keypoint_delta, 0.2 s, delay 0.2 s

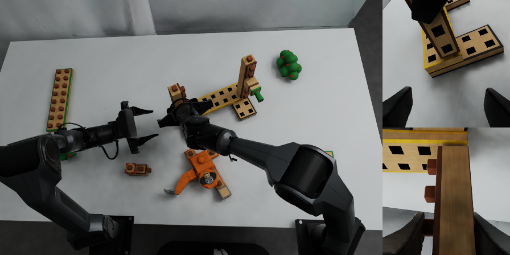R -88 751 370, -26 70 66, -93 0 -37, 43. L -191 797 335, 78 51 36, 19 35 -92, 69. Camera 869, -7 93 37, 100 8 0

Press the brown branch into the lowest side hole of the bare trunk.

R503525498470509478550509511 L500500500501502496499498504
